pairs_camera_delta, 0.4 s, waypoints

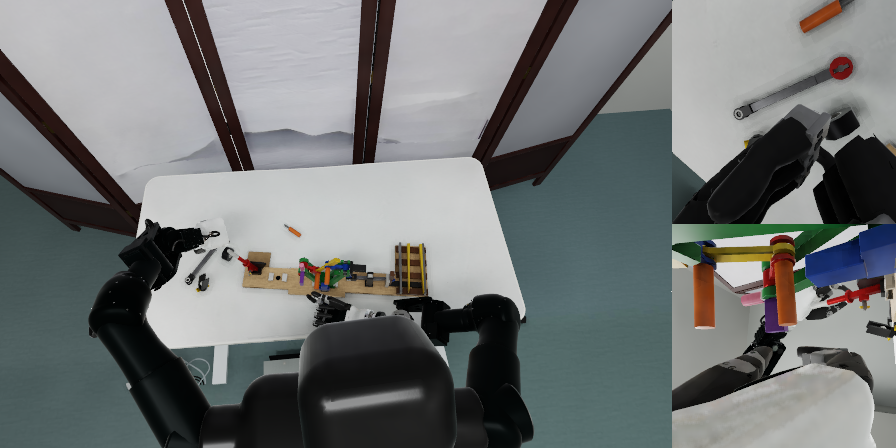R -70 191 1083, -73 -67 -13, -50 40 76, 20, tips -18 142 185, -14 179 189, -25 143 149, -46 148 144, -68 151 138. L -364 73 1145, -33 57 75, 76 -31 57, 30, tips 44 118 189, 44 186 194, 49 130 149, 69 135 140, 89 138 130. Camera 1143, 0 -47 -88

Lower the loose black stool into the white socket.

R: position x=+0 y=+0 z=+0 grip=+7 thumb thumb_x=+0 thumb_y=+0 thumb_z=+0 index index_x=+0 index_y=-1 index_z=+0 middle middle_x=+0 middle_y=+0 middle_z=+0 | L: position x=-39 y=+57 z=+12 rotation rx=-4.4 ry=-4.2 rz=-6.9 grip=+6 thumb thumb_x=+0 thumb_y=+1 thumb_z=+0
